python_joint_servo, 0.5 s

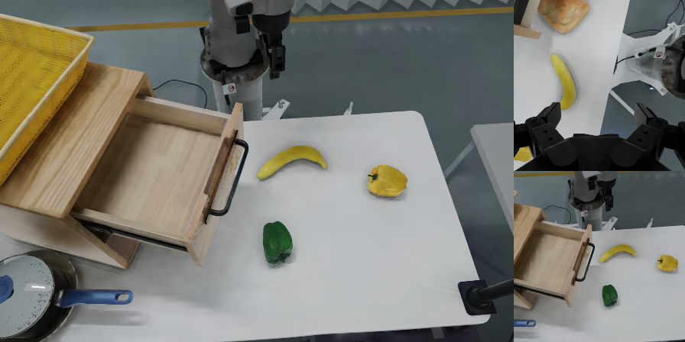R joints 0 -35 2 -153 0 116 49, 346 8 293, -3 -1 -100, -100 6 3, 85. Camera 915 -188 884, -46 13 -88, 30 95 -2
arm.servo_j([-0.003, -0.608, 0.030, -2.663, 0.006, 2.026, 0.861])
arm.gripper.move(0.085)

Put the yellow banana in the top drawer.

arm.servo_j([0.020, -0.193, 0.129, -2.606, 0.023, 2.390, 1.040])
